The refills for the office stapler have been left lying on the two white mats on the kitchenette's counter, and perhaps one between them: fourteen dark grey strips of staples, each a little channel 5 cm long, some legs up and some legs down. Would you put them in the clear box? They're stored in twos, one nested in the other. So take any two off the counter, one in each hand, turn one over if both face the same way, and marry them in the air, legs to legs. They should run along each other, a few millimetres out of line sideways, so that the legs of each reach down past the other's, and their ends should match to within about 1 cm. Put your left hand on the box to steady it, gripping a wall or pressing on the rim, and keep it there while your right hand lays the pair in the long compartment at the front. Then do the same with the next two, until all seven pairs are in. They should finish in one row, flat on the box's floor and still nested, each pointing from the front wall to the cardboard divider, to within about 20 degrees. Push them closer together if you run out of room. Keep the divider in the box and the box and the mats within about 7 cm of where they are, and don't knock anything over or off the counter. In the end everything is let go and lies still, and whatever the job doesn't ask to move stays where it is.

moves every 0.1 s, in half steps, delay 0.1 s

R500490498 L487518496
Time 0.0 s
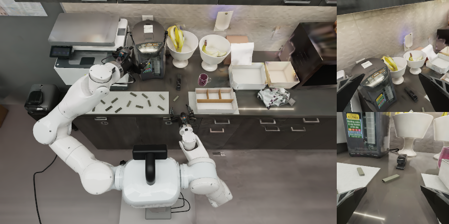C561 R525784421481519596598493520087e573772285 L474667420548529583583517446087e386694335

R497482496498500500500 L475538491
R497478496496500499500 L460554489496496501500
R495478497494500499500 L456560488494496501500e462506443
R496478499496498501500 L460556487496496501500e464502440
R494478499494498501500 L452556488496494503500
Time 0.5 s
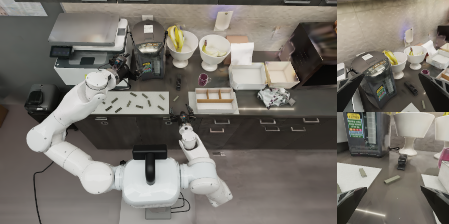C561 R524781420481523596598493521087e573772285 L467678417547530583583515447087e380698327

R494482497492498497500 L453560484494494503500
R492478497494500499500 L456560488492494503500
R492480497490500499495 L460560487492494503495
R488482498488498498495 L458562488490492501495
R490478499490498499500 L460560487490492501500
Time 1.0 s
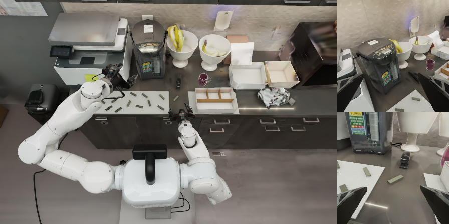C561 R522778419480532593597494523084e571773288 L456691414542535584586515451084e374701315

R488480498488498500500 L460560485490492501500
R488482498483498496500 L458562486488490504500
R488480498486498498500 L458560488488490504500
R488478498484496498500e492502543 L460560485488490502500
R488482498479496497500e532482570 L457562484486488502500
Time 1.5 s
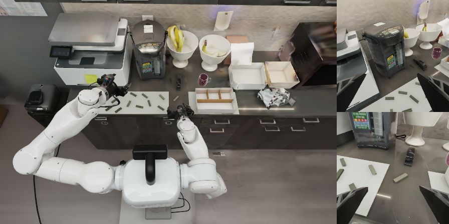C561 R519775417479547586597496526083e569774296 L446705411535543583589512456083e371704306

R488478502483496494500 L460560485486488502500
R488482500483496492500 L460558485484490502500
R486486498479494491500 L458562486482488502500
R488488500479494491500e544440589 L460558487484488502500
R488486502479496491500 L464560485484488500500
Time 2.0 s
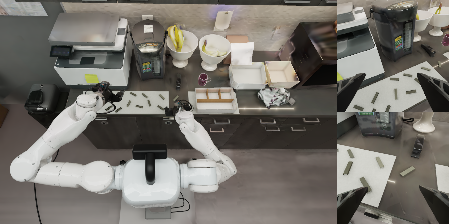C561 R515773415478564574595498530083e580764317 L436720408526554580593509464083e370705299

R486488498477496491500 L459562483482486500500
R488486502483496492500e511448565 L466550486484490500500
R488486502481496493500e509440567 L466550486484490500500
R486490498475496491500 L460558485484486500500
R490490503487498494500 L474540489490492499500
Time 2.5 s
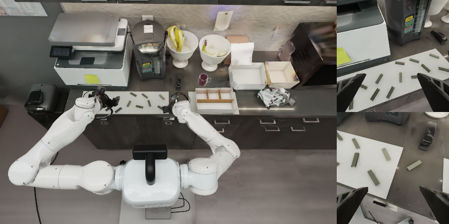C561 R511771413480580557594499535083e583750334 L427733404518565574596505473083e370706295

R488490504489498493500e510438543 L477536491490494499500
R483494494481496493500e515408554 L470544490486490500500
R486484500483496490500 L466550488486490500500
R484488500485496492500 L470546488488492500500
R482490498487498494500 L472542488490492499500
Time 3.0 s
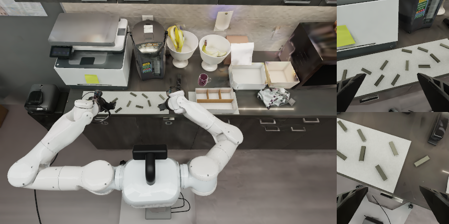C561 R507769412482589543593500538083e583734347 L420743402512572568598502480083e370706293

R482490498489500493500e488438532 L474538489490494499500
R481488496491498495500e487446526 L477534491492496499500
R481488496495498497500 L479530493496496499500
R475488495 L477532491
R471488492e486462518 L479532491
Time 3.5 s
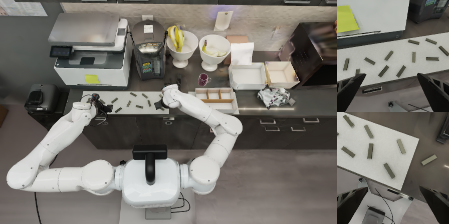C561 R501766411485592535592500539083e580723354 L414751400510576565599500484083e370706290

R475490493e490454515 L481530491
R484490498 L485524492
R485494496 L487520494
R485494496e493466509 L489518495
R488494498e495456507 L489516495
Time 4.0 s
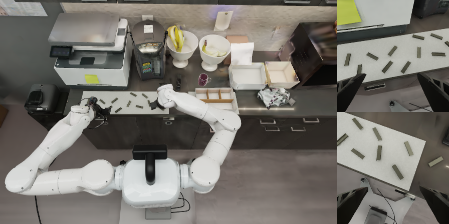C561 R495764409484592535592501539083e577716357 L411757398510576564599500484083e370706287

R492494499 L489516495
R490496497 L489514495
R492496497e495466505 L493512495
Re498466502 L495508497
R505498505 L498504498
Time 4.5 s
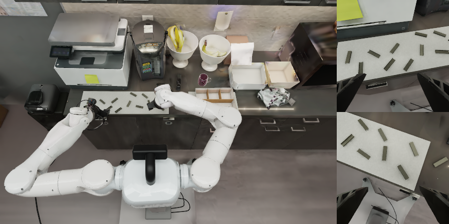C561 R492762408484592535592501540083e576709358 L409759398510576564599500484083e370706285

hold
hold
hold
hold
R503510506498498498479 L505514505500504500480
R508520511498494498479 L512526511504508499480
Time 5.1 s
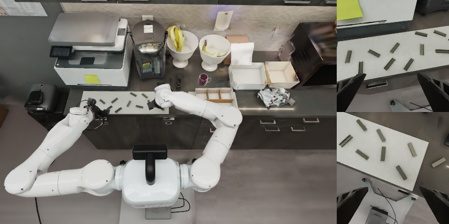C561 R493762408485593535592500540078e576707358 L408760398510576564599500484079e370706285

R510528517496486499471 L516534512508520497471
R512532515494482499481e507486495 L518536512512530496481
R512530516494476497473e506484497 L510538511513530494473
R517526520495468493481 L512542511513532494481
R513528518493466495486 L510542511511532494486
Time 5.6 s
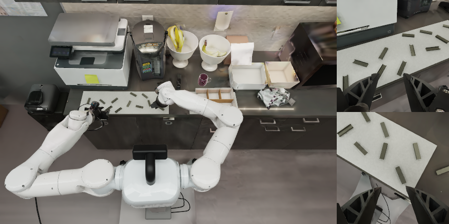C561 R494769412481594528583500556033e576705358 L413767402528568568592500462034e370706285

R506530515491466495494 L514540510511534492495
R517528520495466491500e466396503 L512536513513534490500
R523530523497468490500e464426503 L512536511513534490500
R523530521497476490500e471462506 L510534511509528493500
R517528518497486492500 L510530511505522493500
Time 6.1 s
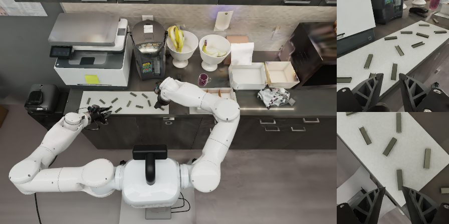C561 R495776416478596517563501578024e571692358 L416775405554556563576500435025e370708291

R502526514498492498500 L512528511503512495500
R495526511 L512528511
R495522509e471478506 L511522507
R495518507e468468502 L509516507
R506512511 L507514507
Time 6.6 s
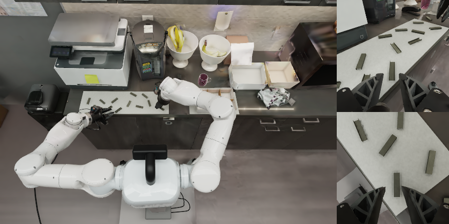C561 R494782418477596514558502581024e565690360 L418781407560553560571500430025e370711297

R503512508 L507514505500502500500
R497514506 L507514505
R497516505e470480502 L509516505
R498510502e470470500 L506510503
R509502505 L504504501
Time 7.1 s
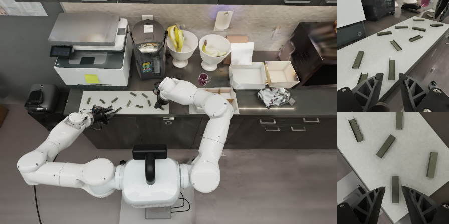C561 R493785420478596514558502581024e561688361 L419785408560553559570500429025e370712300

R505500503
hold
hold
R489514506 L509512509502502498500
R480526513502500498500 L514526514
R483530508502500498495 L513530508500502500495
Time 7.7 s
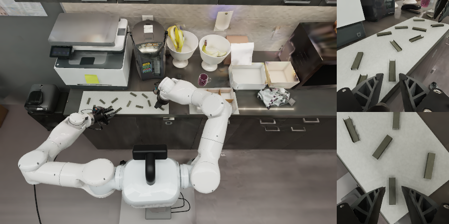C561 R493786421479597515558500581024e558686361 L420786409561552560570500429025e371713301

R489526508500500500495e471500506 L511524505500500500495
R495516505500500500494e474492502 L505516503500500500494
R505506503 L502510500
R506504501500500498490 L500508498498500500490
R504504499500500500492 L497508496498500500492
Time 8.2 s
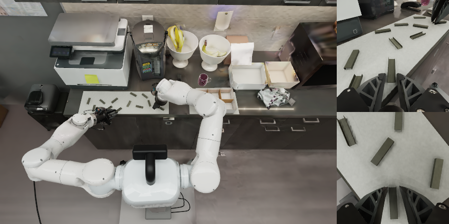C561 R490790423479597515558500581015e552687363 L422790410561552560570501428016e371715304

R504504499 L497508496
R504504497e484486498 L497506496
R508484497e487472492 L506484497
R514464498 L514460498498500500505
R517456504502504500500 L539448503
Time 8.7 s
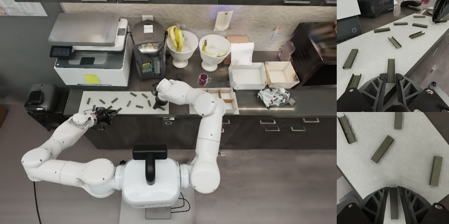C561 R492789422480597515558499581012e552684362 L423789409561553559570499428014e371714304

R523462505 L560446510
R525468503502504502500 L572454506504500497500
R517480504 L547468506
R518484502502506502500e502474488 L551474505504500499500
R528484500502510502500e508470485 L561478506
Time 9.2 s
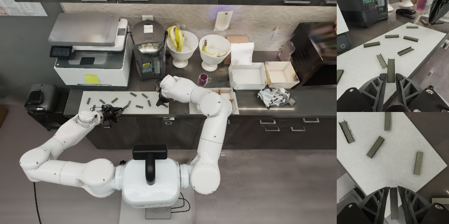C561 R497782423480596517561498579012e556679359 L434781410560553560571500429014e371713304

R537480505506512501500 L583474503502500498500
R523486503504508501500 L557480504
R522488501502510502500 L559478504
R529486502505514503500 L566478507504498497500
R537484505506516503500 L583474505504498497500
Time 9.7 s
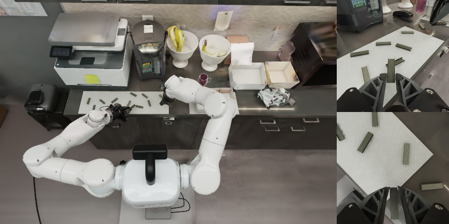C561 R505778424482596522568496573012e560674356 L448779411558554561572500431014e372715308

R522490501504512501500 L559480502
R522490501505514503500 L559478500502500498500
R529488502505520505500 L565478505502496498500
R539486505505522503500e518480481 L585474503502498498500
R523490503504514501500e508484487 L561480502
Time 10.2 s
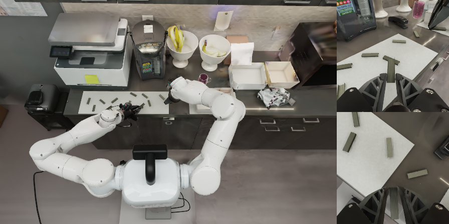C561 R513776424484594529579495562012e566672352 L463776411556554563575500434014e375717316

R525488503504516501500 L561478502504500497500
R531488502505522505500 L565480505504494497500
R537486505505524505500 L585478501502496498500
R524492501503516504500 L562484498
R525492503502516502500 L563482500502500498500
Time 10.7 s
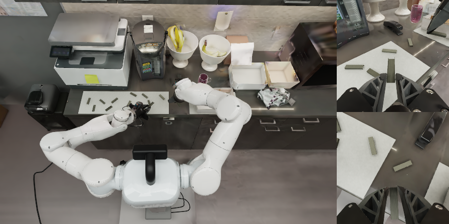C561 R521774425487593534588495547012e571669348 L480773412553553566578500437013e382721328

R533492504503520504500 L567486503502494498500
R539490505503524506500 L585484501501494496500
R527492502503516504500 L560488498
R525492503502516502500 L561488500502498498500
R533492504501522504500 L565492505502492500500
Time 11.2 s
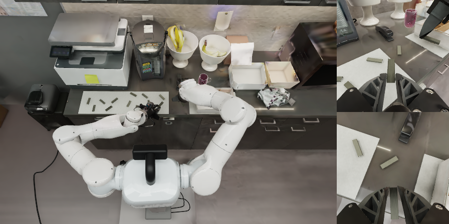C561 R528772425491592537594496534012e574669346 L493772412550553569581500441013e390725337

R541492505501524504500e525506489 L585490501500494498500
R527494504501516504500e521506491 L560490498
R523494503501518506500 L561490500501496496500
R535494503499524504500 L565496505502490498500
R541494505498526502500 L579496499500494498500
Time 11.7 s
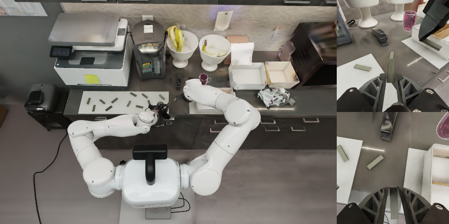C561 R536771425495593537599499517012e578670344 L507772413544553572585501447013e403730346

R545492508499528504500 L581494499499494496500
R549492507499532504500e523514493 L581494501501492496500
R540494509498526502500e522516495 L564494497500494498500
R529496506497526505500 L562496498500494498500
R537496507495534505500 L567494503500492498500
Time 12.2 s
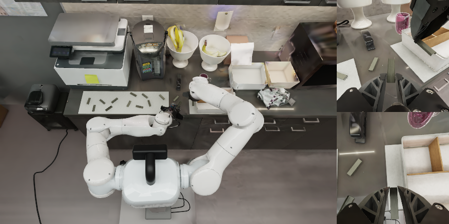C561 R547771426502594534600501493012e582672343 L523773414539553575588501453013e421735354

R543496508494534503500 L572496498500494498500
R543498506492532501500e517528506 L568494499501494496500
R537498507494526501500e523538507 L561496500500494498500
R527498508494522503500 L554496499
R523496505496518503500 L550494499500498498500
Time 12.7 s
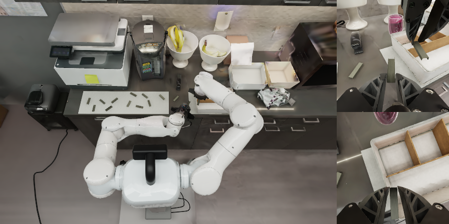C561 R558771426509596526595500468012e585677343 L538773414535553577591501459013e438737356

R523498507498514502500 L544494500
R537498505498508502500 L538494499
R545498506 L532496500502498498500
R537496507e529534488 L522496501
R517498504e525536493 L522496499
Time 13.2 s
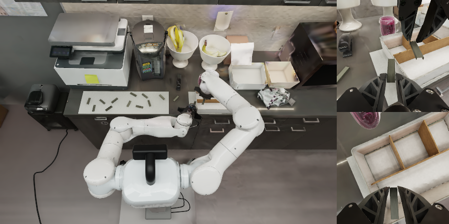C561 R567771427511597523592499462012e588681343 L547773414534553578592500460013e448737356

R496498503 L525496503
R494496503 L529496502
L526496500
Re508518499 L524496499
Re510522499 L520496499
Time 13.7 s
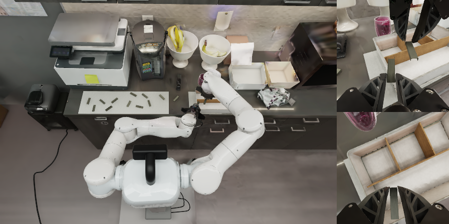C561 R568771427511597523592499461012e592686342 L552774414533553578592501460013e453737355

R494500501 L518496500
L518496502
L518496502
L514494500
Re508522499 L508494499
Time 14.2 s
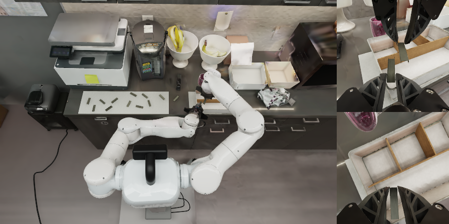C561 R567770427510597523592500461011e593688342 L556774414533553578592500460013e457736354

Re508520499 L504494499
L502496502
L502496502
L502496502
L502496500
hold
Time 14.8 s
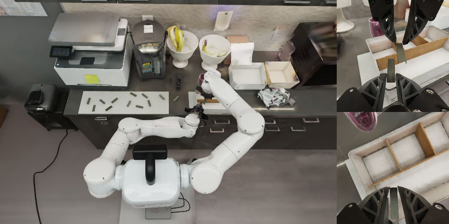C561 R567770427510597524592500461011e593690342 L557774414534553578592500460013e458736354

hold
hold
hold
L516498498498494500500
L529496494498488500500
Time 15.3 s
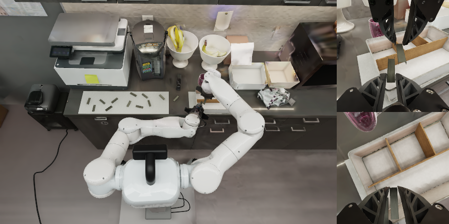C561 R568770427510597524592500461011e593690342 L557774415533553578592500461013e459736354

L529496490498492500500
L523500489
L516500496
L512496500
L507494505
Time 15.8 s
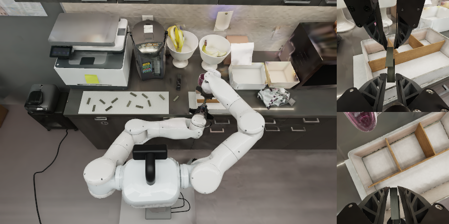C561 R568770427510597524592500461011e593690342 L563772413529553579594500465013e466735352

L503490508
L503490506
L501492508
L499496510
L499498510
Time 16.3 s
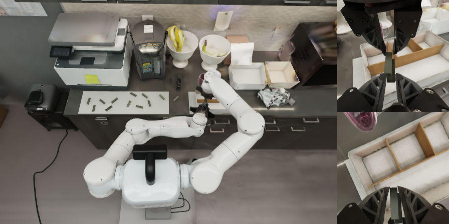C561 R568770427510597524592500461011e593690342 L564770415529554579594500465013e468734352

L501500508
L501500504
hold
hold
hold
R500500500500500500511
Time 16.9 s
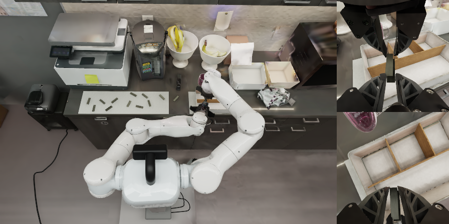C561 R568770428510597524592500461011e594690342 L564770416529554579594500465013e468733352

R502500498500500500511
R501504492500498500507
R498504484500494500500
R496502486500494500500e515518490
R497500490500496500500e513520492
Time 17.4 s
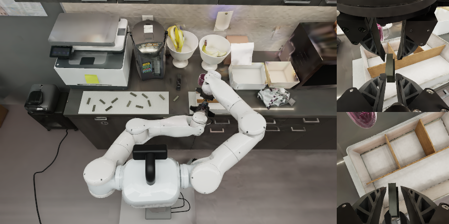C561 R568771425510597523593500463021e595691341 L564770416529554579594500465013e468733352

R495502497500498502495
R498500500500498500495
R500500500500498500490
R502500500502500500493
R502500502502500500495
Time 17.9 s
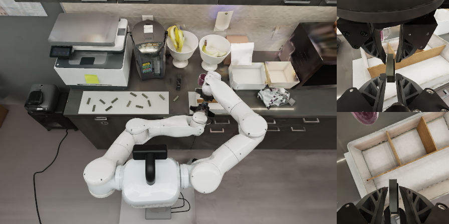C561 R567771424508597523593500465016e596693340 L564770416529554579594500465013e468733352

R502500502500500498495
R502500502500500498495 L500500500500500500514
R502498502500500500505e504510499
Re504510497 L500500500500500500496
L500500500500500500488
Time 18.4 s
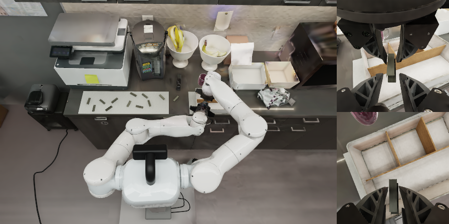C561 R567771424509597523594500465015e596694340 L564770416529554579594500465023e468733352

L500500500500500500493
hold
hold
hold
L500500498500500500512
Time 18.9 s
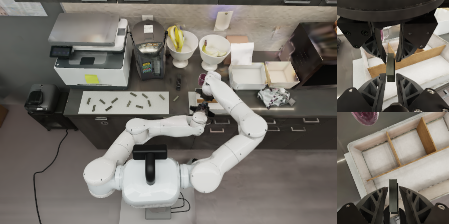C561 R567771425509597524594500465015e596695340 L564770416529554579594500465015e468733352

L501500494500500500512
L500500488500500500522
L502500484500500500517
R498502498500486502500 L496512486511500494483
R494504499503472506500 L491522491523500491475
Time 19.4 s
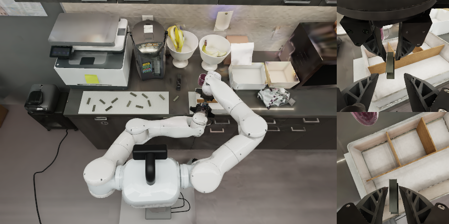C561 R567771425508597524594500467015e597695339 L564769415529551581594500466036e467734352

R492506499501466508500 L487536492525500493485
R490506497501464506500 L487536492525498493500
R492506501503466506500 L493536491514500496500
R492506499501466506500 L499536492
R494530497499482504500 L500518498
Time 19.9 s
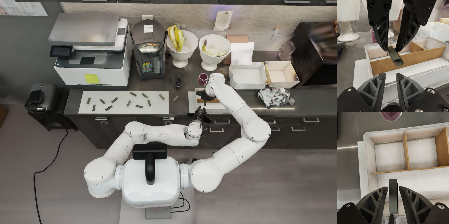C561 R566773425496596526600505498015e600698336 L561776414531534589594499467016e464740350

R498552500 L499510496
R500562498 L499510496
R500556498 L501510496
R498532498 L501510496
R498528498 L499510496
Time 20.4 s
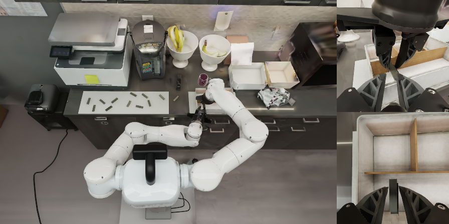C561 R566784425493596526600507502015e600702337 L561776414531533589594499467016e464740350

R498530502 L499510496
R498524498 L499510496
R498516498e495488505 L499510496
R498516500e495486505 L499510496
R502510500500500500514 L499510496e499512492
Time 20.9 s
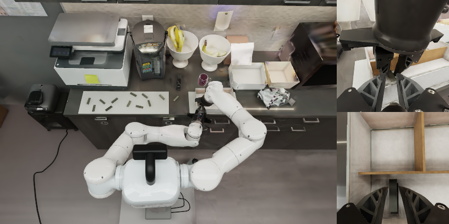C561 R565789425493596526600507502015e599703338 L561776414531533589594499467016e465741350

R502504500500500500506 L499510496e499512492
L499510496
L499508496
L499510496
L499510496
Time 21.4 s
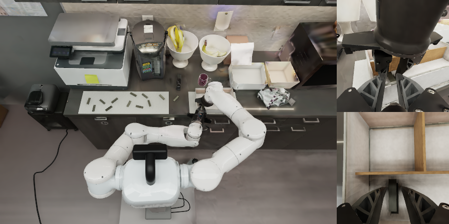C561 R565790425493596526600507502022e599702338 L561776414531533589594499467015e464742349

L499508496
R500494500 L499508496
R500488500 L499510496
R498482502 L499510496
R498482500 L499508496
R496482501 L499508496
R496484501e498480500 L499510496
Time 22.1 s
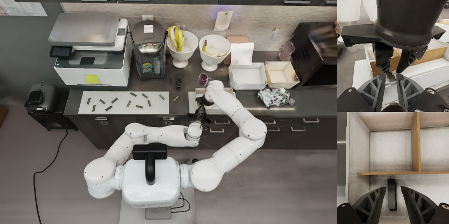C561 R566787425493596525600506502021e599701338 L561776414531533589594499467015e464742349

R494490501e496482501 L499510496
R498496500 L499508496
R496500499 L499508496
R494498499 L499510496
R496498499 L499510496
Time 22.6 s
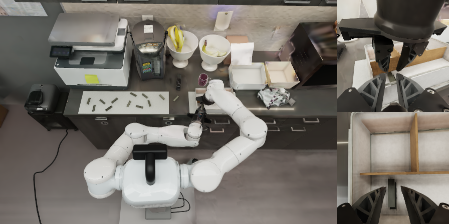C561 R566786425493596526600507502021e599699338 L561776414531533589594499467015e464742349

R496498501 L499508496
L499508496
L499510496
L499510496
L499508496
L499508496
L499510496
L499510496
R500478498 L500502498
R500456498 L500496500
R494436501 L492482501
